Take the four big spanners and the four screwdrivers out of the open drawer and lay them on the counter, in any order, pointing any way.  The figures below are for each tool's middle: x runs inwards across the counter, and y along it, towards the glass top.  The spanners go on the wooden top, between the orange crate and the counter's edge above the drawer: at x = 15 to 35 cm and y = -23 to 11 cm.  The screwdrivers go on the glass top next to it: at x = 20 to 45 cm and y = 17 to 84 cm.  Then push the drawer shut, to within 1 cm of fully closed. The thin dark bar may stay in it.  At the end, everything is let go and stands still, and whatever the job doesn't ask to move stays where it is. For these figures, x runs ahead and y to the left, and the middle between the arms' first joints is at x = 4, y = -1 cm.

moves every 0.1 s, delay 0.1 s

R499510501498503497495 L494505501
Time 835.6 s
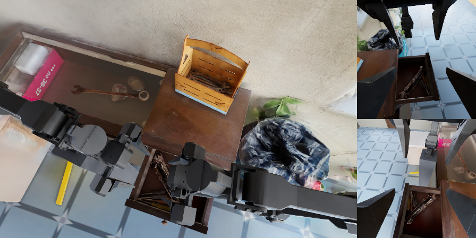C568 R495646272427566515521501598087 L478647277569566470461499408086

R499521501496507493500 L489510502
R497545502490515486486 L476521504
R496563504486521480488 L465530506
R496574505484524476482 L457536508
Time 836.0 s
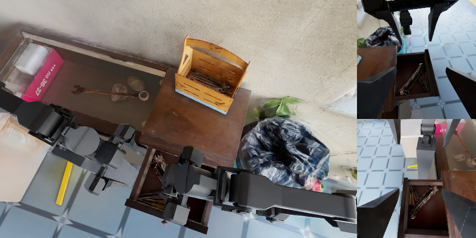C568 R494659272439577518535506594067 L471653278569566470461500408086

R496576505484525475493 L455537509
R496577504484525476478 L456537508
R496576504483525476495 L459536508
R496576503484524477478 L470526506
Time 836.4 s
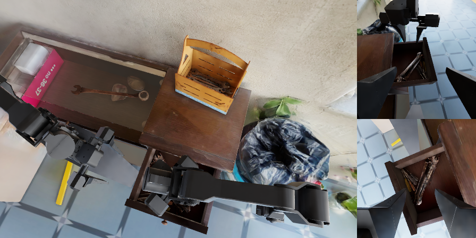C568 R493690274476596514567506574040 L453667282569566470460500408086

R495575502485522479495 L480517504
R497573501490515486491 L491506502
R498570501495508492509 L497503501
R499561500498502497500
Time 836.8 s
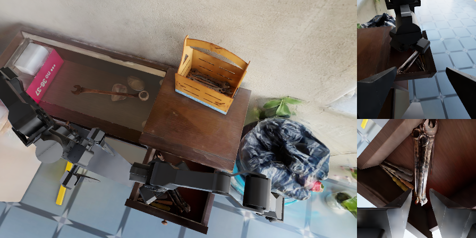C568 R493719275503600500585498553027 L446673283569566471461501408086

R500553500
R500534500
R500520499
R499507500
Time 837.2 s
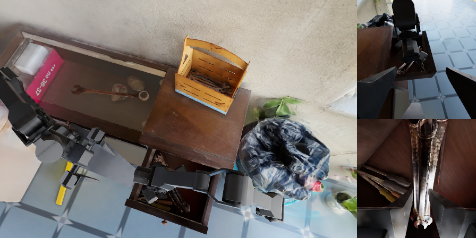C568 R493738275504600499585497552026 L446673283570566471461500408086

R500502500
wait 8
R500501502
R501502503501501500500
R500503504
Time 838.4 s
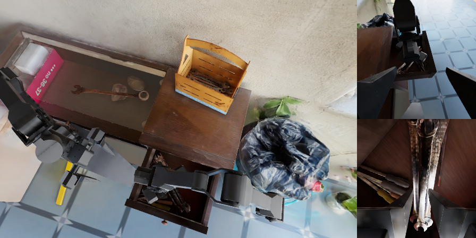C568 R493739275504600499585497552026 L446673283570566471461500408086

R501503503
R501503502
R500504502
R501505501
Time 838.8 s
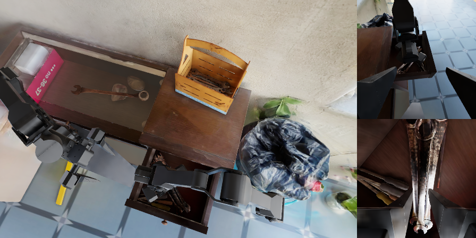C568 R493740276504600499586497551026 L446673283570565471461500408086

R500504501
R500504500
R501505500
R501505500
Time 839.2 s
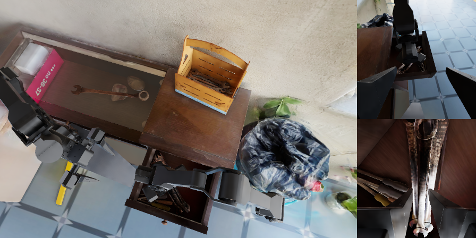C568 R493741276504600499586497551026 L446673283570565471461500408086

R501505500
R501504500
R501504500
R501505500
